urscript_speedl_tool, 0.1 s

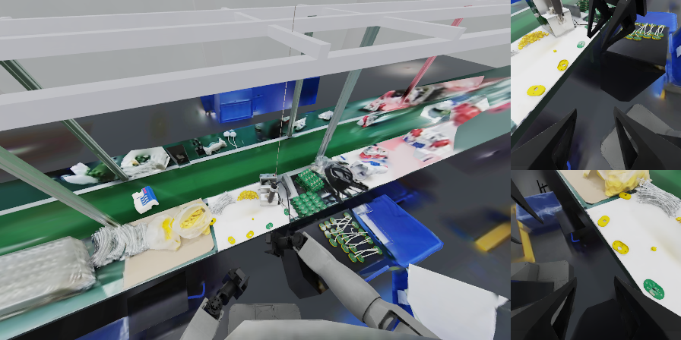R 61 939 261, -72 68 10, 12 -1 99, 58. L -64 948 133, 51 59 63, 74 7 -67, 58. Base. Camera 1028, 0 76 65, 100 0 0

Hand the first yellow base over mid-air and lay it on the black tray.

speedl(in_tool([0.000, 0.000, 0.000, 0.00, 0.00, 0.00]), a=5) # right
rq_move(91) # right
speedl(in_tool([0.000, 0.000, 0.000, 0.00, 0.00, 0.00]), a=5) # left
rq_move(91) # left
set_base([0.047, 0.018, -0.03])
